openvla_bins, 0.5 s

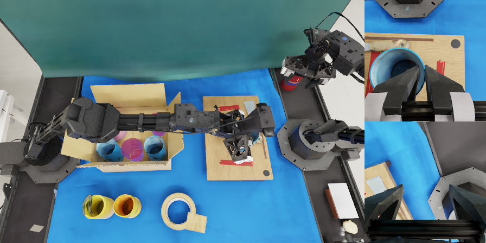R 394 -131 770, 4 37 93, 95 26 -14, 59. L 211 65 689, 65 31 69, 4 90 -44, 6. Camera 817, -1 -45 -89

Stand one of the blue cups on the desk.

128 128 128 128 128 128 251 127 129 128 128 128 128 0
